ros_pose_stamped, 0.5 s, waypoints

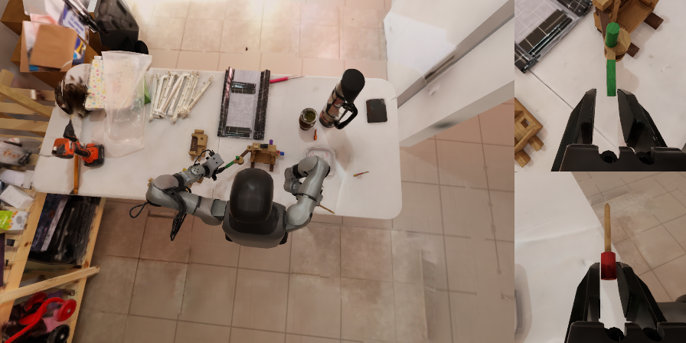R 89 -259 68, -27 -74 -62, -92 38 -6, 16. L 206 175 102, 44 -51 -74, -77 -64 -1, 23. Camera -8 -13 1044, 21 3 -98, 12 -99 -1
right_pose: {position: {x: 0.0894, y: -0.2594, z: 0.0679}, orientation: {x: 0.487, y: -0.755, z: 0.265, w: 0.349}}
right_gripper: {position: 0.0155}
left_pose: {position: {x: 0.2057, y: 0.1754, z: 0.1025}, orientation: {x: 0.843, y: -0.397, z: 0.332, w: 0.148}}
left_gripper: {position: 0.0225}

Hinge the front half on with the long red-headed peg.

right_pose: {position: {x: 0.0892, y: -0.2595, z: 0.0678}, orientation: {x: 0.487, y: -0.755, z: 0.265, w: 0.350}}
right_gripper: {position: 0.0000}
left_pose: {position: {x: 0.2572, y: 0.2896, z: 0.0864}, orientation: {x: 0.944, y: -0.195, z: 0.223, w: 0.147}}
left_gripper: {position: 0.0238}
